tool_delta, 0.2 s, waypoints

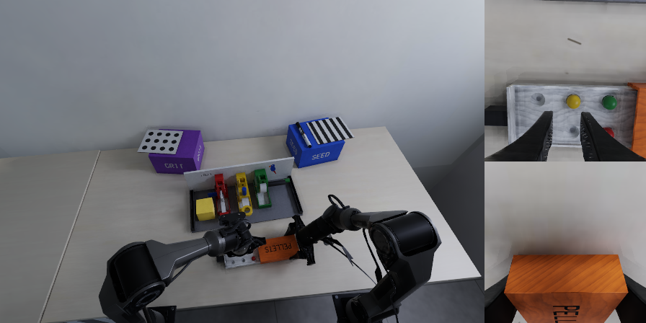R 142 857 293, -50 86 -7, 15 0 -99, 72. L -34 813 274, -3 99 17, 99 0 16, 24. Camera 874, -2 79 62, 100 3 0

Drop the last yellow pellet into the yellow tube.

R501496499502500504471 L501505516499500500501
